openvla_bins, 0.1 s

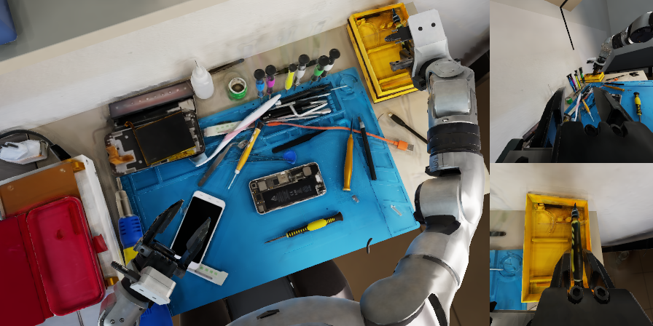R 282 -191 873, -7 -47 88, 95 -29 -8, 17. L -74 73 701, 60 -80 -1, 77 58 25, 41. Camera 867, 0 -17 -99

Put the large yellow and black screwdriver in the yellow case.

128 128 128 128 128 128 14 128 128 128 128 128 128 124
